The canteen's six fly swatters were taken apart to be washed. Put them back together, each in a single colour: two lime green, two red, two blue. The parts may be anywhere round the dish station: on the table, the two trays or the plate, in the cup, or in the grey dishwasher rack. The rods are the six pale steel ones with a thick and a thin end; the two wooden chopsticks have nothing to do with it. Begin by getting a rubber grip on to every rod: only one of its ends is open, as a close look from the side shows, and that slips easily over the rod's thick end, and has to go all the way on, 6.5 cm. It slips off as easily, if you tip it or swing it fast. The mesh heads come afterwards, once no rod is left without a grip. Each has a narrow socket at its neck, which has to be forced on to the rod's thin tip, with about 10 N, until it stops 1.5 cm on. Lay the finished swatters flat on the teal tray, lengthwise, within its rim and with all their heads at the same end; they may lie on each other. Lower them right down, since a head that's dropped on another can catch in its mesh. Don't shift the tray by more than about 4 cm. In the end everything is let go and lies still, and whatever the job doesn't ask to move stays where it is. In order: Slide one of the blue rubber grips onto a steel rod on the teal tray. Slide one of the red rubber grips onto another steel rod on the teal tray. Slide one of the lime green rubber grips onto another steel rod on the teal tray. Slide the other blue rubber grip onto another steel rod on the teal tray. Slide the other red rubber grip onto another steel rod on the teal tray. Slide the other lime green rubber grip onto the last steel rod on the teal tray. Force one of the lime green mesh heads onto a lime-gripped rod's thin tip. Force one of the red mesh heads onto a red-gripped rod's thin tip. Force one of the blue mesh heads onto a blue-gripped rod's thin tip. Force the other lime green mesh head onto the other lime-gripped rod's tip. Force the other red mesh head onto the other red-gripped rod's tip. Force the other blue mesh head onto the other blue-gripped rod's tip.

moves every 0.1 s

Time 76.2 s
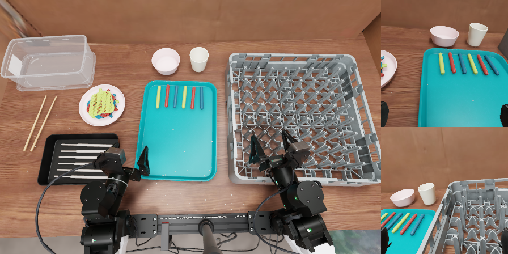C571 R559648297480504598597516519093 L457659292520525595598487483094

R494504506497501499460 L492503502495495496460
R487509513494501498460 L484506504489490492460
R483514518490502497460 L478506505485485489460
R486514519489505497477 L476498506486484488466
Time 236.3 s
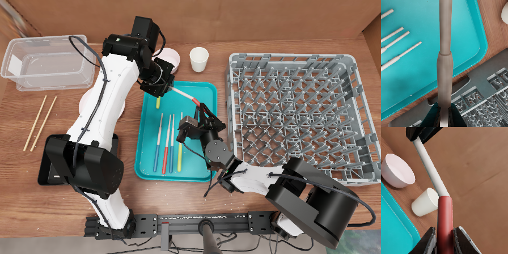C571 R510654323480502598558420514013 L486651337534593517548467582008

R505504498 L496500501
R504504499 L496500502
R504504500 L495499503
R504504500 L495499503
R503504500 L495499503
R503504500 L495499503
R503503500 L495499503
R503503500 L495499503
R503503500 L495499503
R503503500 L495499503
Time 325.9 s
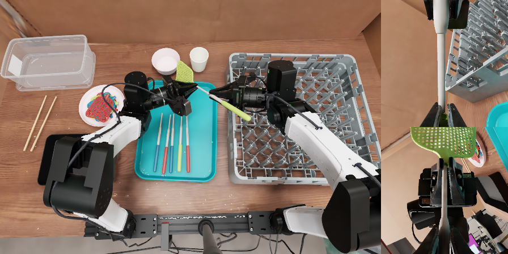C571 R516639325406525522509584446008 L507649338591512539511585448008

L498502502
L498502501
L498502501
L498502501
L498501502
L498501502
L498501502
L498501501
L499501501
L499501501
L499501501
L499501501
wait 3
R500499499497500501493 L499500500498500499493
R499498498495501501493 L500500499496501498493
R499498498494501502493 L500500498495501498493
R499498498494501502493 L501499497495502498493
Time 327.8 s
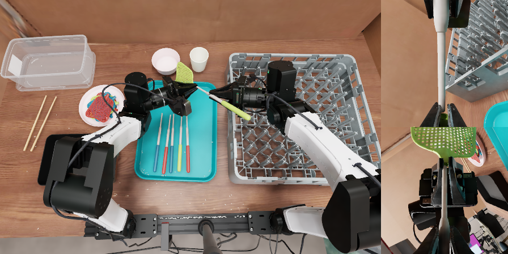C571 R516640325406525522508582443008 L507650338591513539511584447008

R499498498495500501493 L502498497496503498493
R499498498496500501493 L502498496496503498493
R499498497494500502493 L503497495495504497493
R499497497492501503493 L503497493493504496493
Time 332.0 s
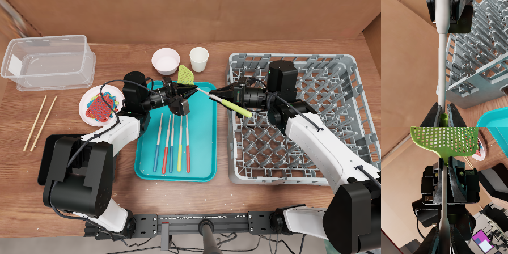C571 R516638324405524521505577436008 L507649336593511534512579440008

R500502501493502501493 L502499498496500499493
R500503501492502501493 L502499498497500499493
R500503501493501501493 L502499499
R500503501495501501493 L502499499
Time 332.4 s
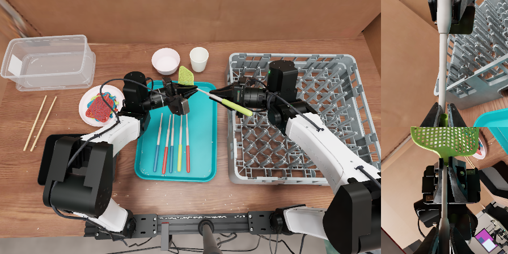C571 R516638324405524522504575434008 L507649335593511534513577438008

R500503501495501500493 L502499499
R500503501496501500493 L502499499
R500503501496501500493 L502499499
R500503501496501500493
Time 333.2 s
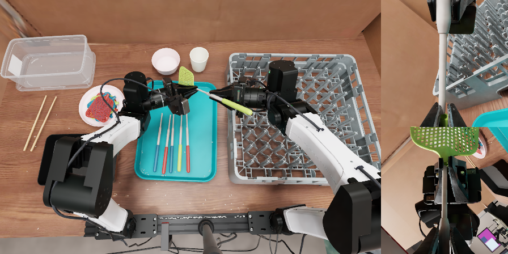C571 R516638324405524522503573432008 L508650335593512534513576437008

R500503500
R500503500
R500503500
R500503500496500501493 L501498498499501499493
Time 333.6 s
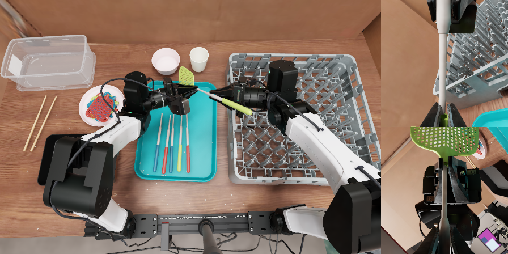C571 R516638324405524522503573432008 L508650335593512534513576437008

R500503500493501501493 L501498497497502498493
R500503500491502502493 L502498496496502497493
R500503500490502502493 L502497494495503497493
R499504500490502502493 L502498493495504497493
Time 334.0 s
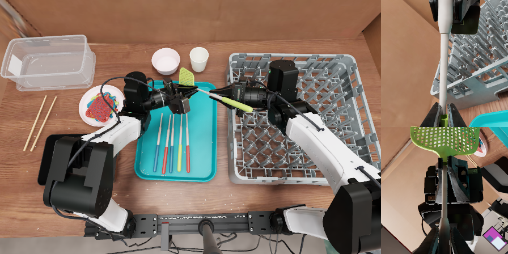C571 R516638324406524522500569427008 L508650335594512533514573434008

R499504500490502501493 L503497492496505497493
R499504500493501501493 L501498494497503498493
R499503500495500501493 L500498496498502498493
R499503499497500500493 L499499497
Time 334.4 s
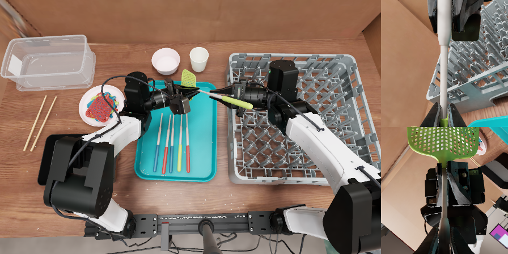C571 R516638324406524522498564424008 L509649334595511530514571431008

R499503499 L498499498
R499503500 L498500499
R499503500 L497500499
R499503500 L497501500
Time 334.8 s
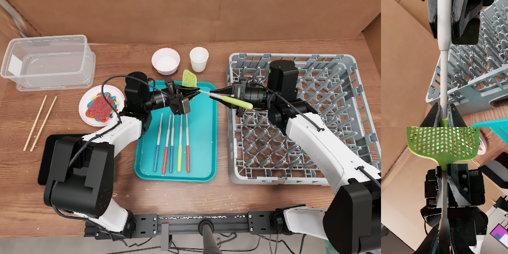C571 R516638324406524522498564423008 L509649333595510529514571431008

R499503500 L497501500
R499503500 L497502501
R499502500 L497502502
R499502500 L497502502
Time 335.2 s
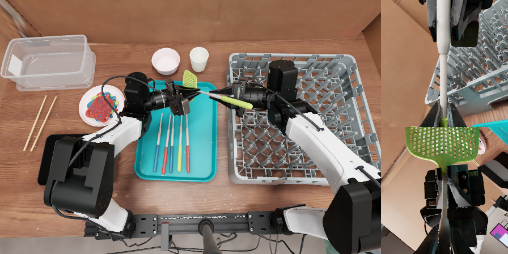C571 R516638324406525522499564423008 L510649333595510528513571431008

L497501502
L497501503
L497501503
L497500503
L497500503
R496505504 L503494496500499500493
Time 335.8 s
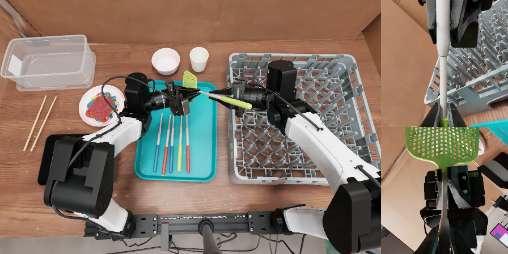C571 R516639324406525522499563423008 L509649332595510528513571430008

R492509508 L509488490500500500493
R490512511 L513482485
R489513512 L518475479501503499493
R489515513 L524470473502507498493
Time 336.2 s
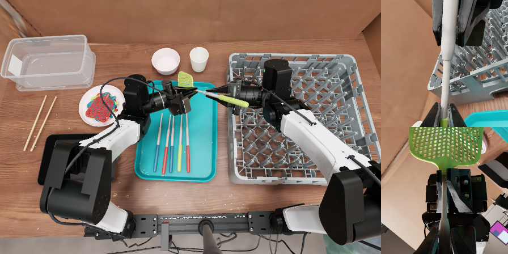C571 R514640326404522520499564423008 L507650335591514539520569430008

R489519514499502498493 L530466467503511497493
R492519511498503497493 L533467464504515496493
R493519509498504496493 L534468462505518495493
R494519508498505495493 L536468461506521494493
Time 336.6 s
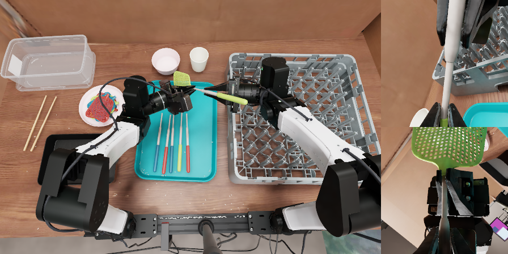C571 R513640328404520518499565424008 L506650336587517546524568430008

R495519508498505495493 L536468460506522494493
R499513503498505495493 L531473466506522494493
R501509499499505495493 L527478470506522494493
R504506497499505495493 L525482473506523494493
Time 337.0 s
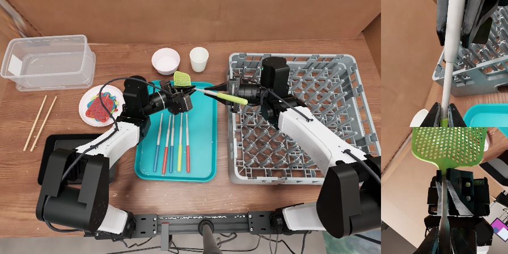C571 R513640327404521519499564423008 L506649336588516545524568431008

R505505495499504496493 L522486476506522495493
R504508497499504496493 L521489478504520496493
R504506496500503497493 L519491482504518496493
R505504496501503497493 L517491485505517496493
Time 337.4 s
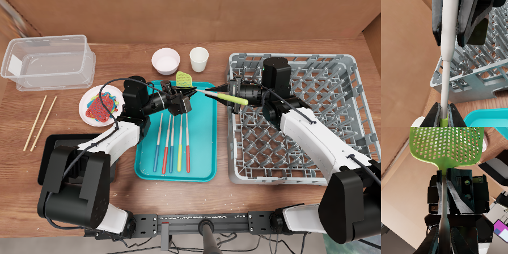C571 R513639326405523519499563422008 L507649334590514541521568430008

R506503495501503497493 L515493487504516497493
R507501494501502498493 L513495490503515498493
R507499494502502498493 L511495492504513498493
R508498493503502499493 L509497495503511498493
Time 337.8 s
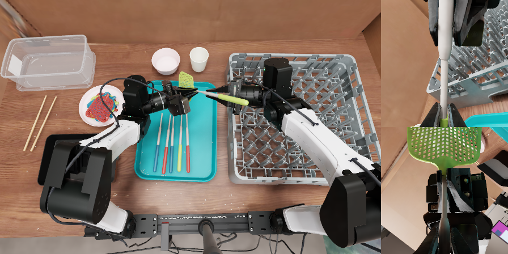C571 R514639325405525520499561421008 L508649333593512535518568429008

R507498494503501499493 L508498496503509498493
R506498495503501499493 L508497497503508499493
R506498496503501499493 L507497498503507499493
R506498497503501500493 L507496498503506499493
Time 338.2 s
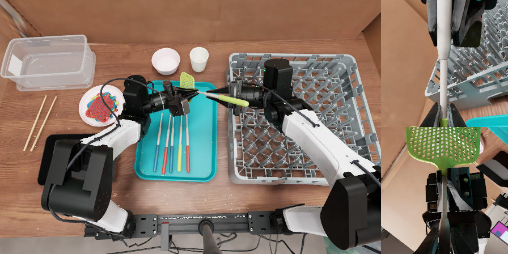C571 R514640325405525520499561421008 L508650333594511533517569429008

R506498497503501500493 L506496498502506499493
R506498497503501500493 L506496499503506499493
R505499497503501500493 L505497499502505500493
R503500498 L504498499502503500493
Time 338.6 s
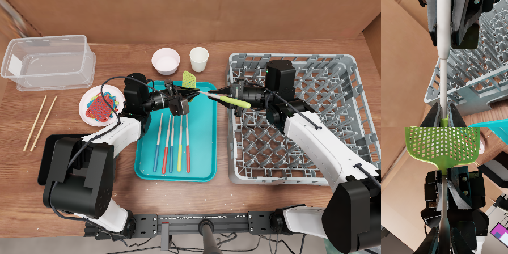C571 R515639324406525521499563422008 L509648332595509528514570430008

L502500500
L502501501
hold
hold
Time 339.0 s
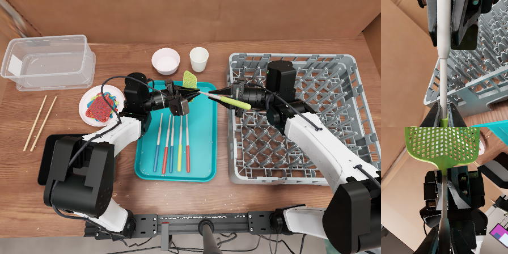C571 R516639324406525522499564423008 L509649332596509527513570430008

hold
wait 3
L500500501500499500523
L499500500500499500523
L498501502499498500516
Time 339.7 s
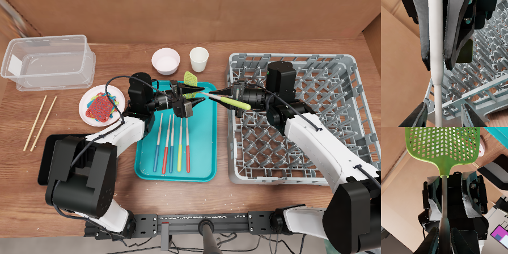C571 R516640324406525523498563423008 L513647329597508522510571430030

R499497500 L487504510498493501500
R499497499 L474502507498492501500
R499497499 L465500501499493501500
R498503498504498494493 L457499496498493502500
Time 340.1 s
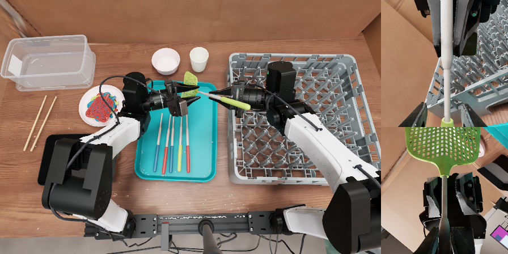C571 R516641324406526522499562422008 L507647331596509526512571430030

R496508498508498487493 L457500489497495502500
R495508501515497482493 L458505495493492504500
R496503507523497480493 L458511501488487505500
R498504508524497478493 L458514508487484506500
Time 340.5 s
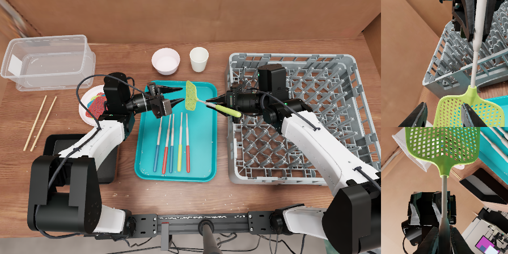C571 R514647320411542520513564424008 L495648330594516532516562423030

R499507508524497477493 L457513513487481508500
R499505509524497477493 L456513517487479509500
R499504509523497477493 L455508521489479510500
R500504509523497477492 L454506522489479510500
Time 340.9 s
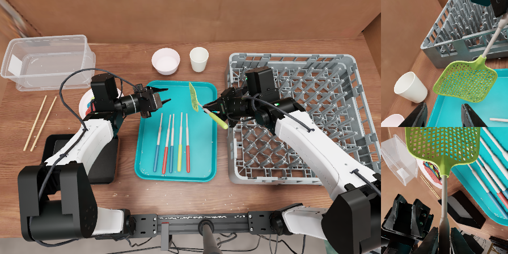C571 R513653319422558523533569436009 L483653333585530543526547415030

R501503509522497477492 L454507521488478511500
R502503510522498477492 L454509520488478511500
R502502510522498477492 L453510520487478511500
R502502510521498476492 L451511519486478511500
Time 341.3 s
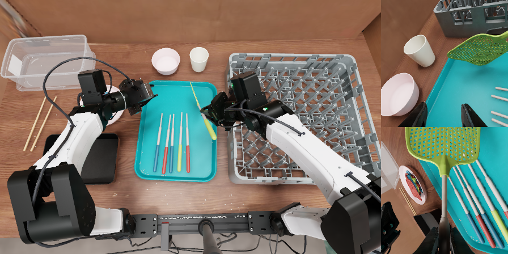C571 R511659319436571529552569449009 L471656338573545552537537415030

R503502508521499476492 L451513519484478510500
R504502509521499476492 L450518519483478510500
R505503509520499476492 L450523518481477509500
R506505509520500476492 L450524517480477509500
